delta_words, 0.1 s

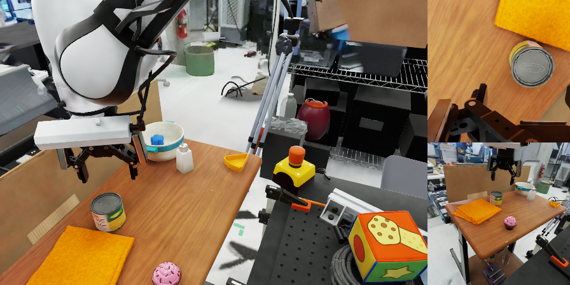R -208 391 464, -1 100 1, -99 0 -11, 89. Camera 507, 0 55 84, 100 0 0

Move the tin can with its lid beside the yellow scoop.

R left 13 down 14 near 4 tipnear 1 cw 3 close 1
